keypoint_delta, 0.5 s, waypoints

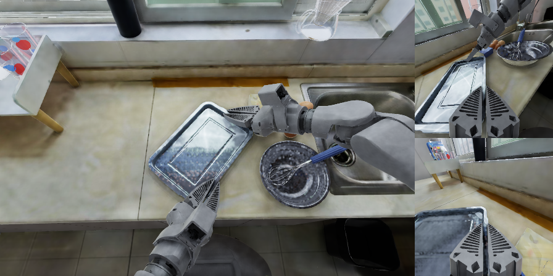R 71 540 363, -68 57 45, 60 9 79, 10. L 16 542 132, 39 54 75, 78 25 -58, 8. Base. Camera 560, 0 89 46, 100 0 0

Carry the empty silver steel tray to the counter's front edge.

R495460495506502509494500492 L496460494495498504508503494 B500500500
